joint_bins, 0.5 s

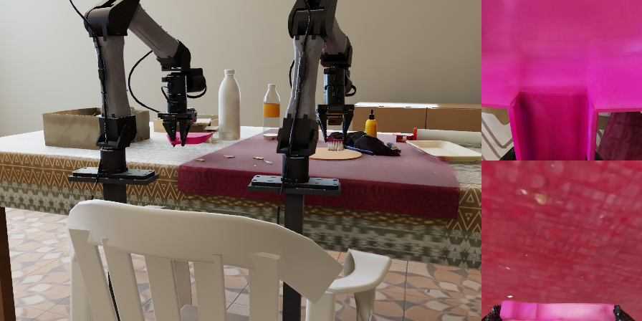R joints -15 104 77 -77 6 -22, 256 -315 78, -27 -4 -96, 13 -99 1, 49. L joints -23 86 54 -57 -1 -23, 228 136 54, 2 0 -100, 0 -100 0, 26. Camera -1063 -323 261, 96 20 -19, 21 -98 0

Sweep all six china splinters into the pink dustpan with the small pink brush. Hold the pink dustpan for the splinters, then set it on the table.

142 85 106 138 115 150 20 69 109 112 132 116 80 0
